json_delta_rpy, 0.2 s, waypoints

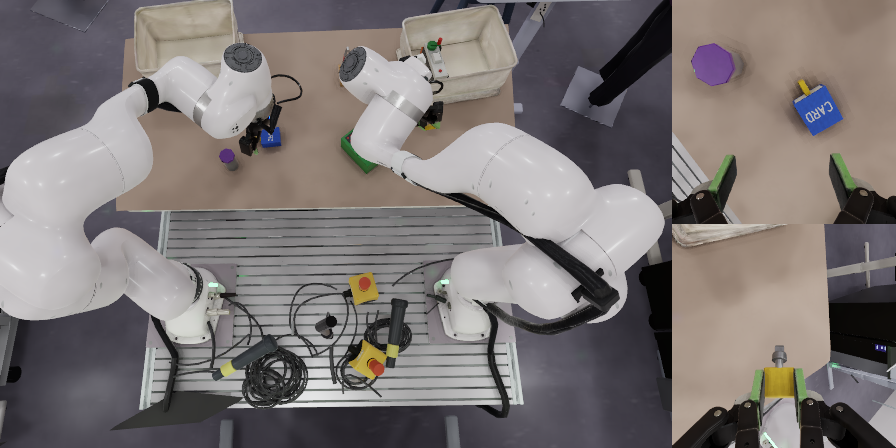R 379 -262 176, 8 -60 -80, -18 -80 58, 30. L 376 175 117, 7 7 -99, 91 -42 4, 81. Camera -141 -26 1069, 28 0 -96, -1 -100 -1

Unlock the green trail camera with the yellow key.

{"right": {"position": {"x": 4.3, "y": 56.6, "z": 9.3}, "rotation": {"roll": 5.4, "pitch": 16.3, "yaw": 9.5}, "grip": 0.00}, "left": {"position": {"x": -0.9, "y": 33.7, "z": 5.1}, "rotation": {"roll": -0.5, "pitch": 0.4, "yaw": 2.4}, "grip": 1.00}}
